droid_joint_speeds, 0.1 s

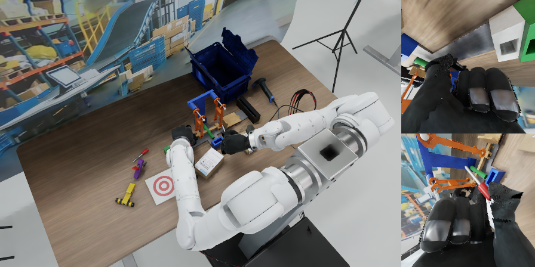R joints -65 -49 15 -124 -119 -17 32, 328 -5 126, 47 -21 -86, -49 -87 -5, 12, tips -6 -128 187, -6 -157 187, -19 -128 102, 4 -122 105, 16 -120 95. L joints 79 -62 -61 -86 56 -8 -19, 476 99 48, -4 -51 -86, 100 -5 -2, 31, tips -20 111 195, -21 160 198, -21 118 118, -1 114 120, 10 115 110. Camera -109 453 1187, 43 -31 -85, -58 -81 0

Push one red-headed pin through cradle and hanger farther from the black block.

[0.00, 0.00, 0.00, 0.00, 0.00, 0.00, 0.00, 1.00, 0.000, 0.000, 0.000, 0.000, 0.000, 0.000, 0.000, 0.000, 0.000, 0.000, 0.000, 0.000, 0.000, 0.000, 0.000, -0.02, 0.02, 0.03, -0.18, 0.07, 0.15, -0.23, 0.82, 0.000, 0.000, 0.000, 0.000, 0.000, 0.000, 0.000, 0.000, 0.000, 0.000, 0.000, 0.000, 0.000, 0.000, 0.000]
